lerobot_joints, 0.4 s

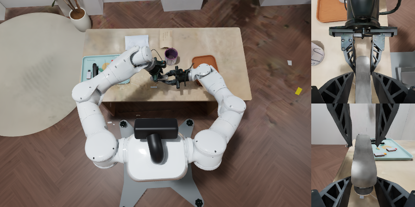R joints -34 -51 10 -56 56 -20 66, 458 -53 113, -2 95 -30, 100 3 1, 29. L joints 17 -62 -14 -84 -21 49 -62, 457 -35 180, 2 -45 -89, -100 -3 0, 28. Camera -39 -3 1189, 30 0 -95, -1 -100 -1
{"right_j1.pos": -34.4, "right_j2.pos": -50.7, "right_j3.pos": 9.6, "right_j4.pos": -56.5, "right_j5.pos": 56.3, "right_j6.pos": -19.8, "right_j7.pos": 65.9, "right_grip.pos": 36, "left_j1.pos": 17.0, "left_j2.pos": -62.2, "left_j3.pos": -14.1, "left_j4.pos": -83.7, "left_j5.pos": -21.5, "left_j6.pos": 48.9, "left_j7.pos": -61.7, "left_grip.pos": 36}

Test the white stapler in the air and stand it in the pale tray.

{"right_j1.pos": -34.4, "right_j2.pos": -50.7, "right_j3.pos": 9.6, "right_j4.pos": -56.5, "right_j5.pos": 56.3, "right_j6.pos": -19.8, "right_j7.pos": 65.9, "right_grip.pos": 23, "left_j1.pos": 19.0, "left_j2.pos": -61.9, "left_j3.pos": -10.7, "left_j4.pos": -82.3, "left_j5.pos": -19.6, "left_j6.pos": 47.2, "left_j7.pos": -60.0, "left_grip.pos": 54}
